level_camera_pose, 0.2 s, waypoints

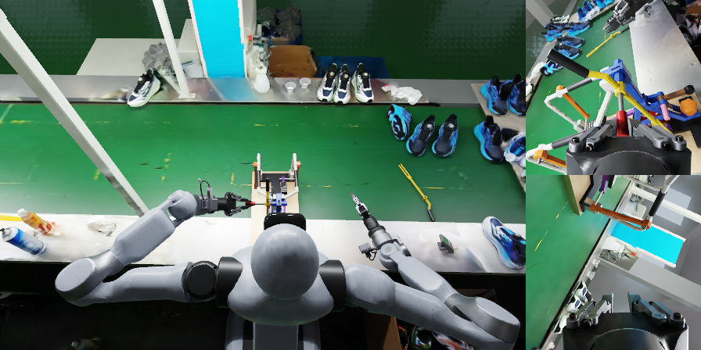R 371 1104 605, -33 8 94, -44 -90 -7, 22. L -60 1062 544, 76 57 30, -1 48 -88, 16. Camera 1330, -1 84 54, 100 1 0
R593776401467508594456410493022 L485765386576557530499548412016

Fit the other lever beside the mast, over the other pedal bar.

R599778402473512596460408500022 L485765386576557530499548412000
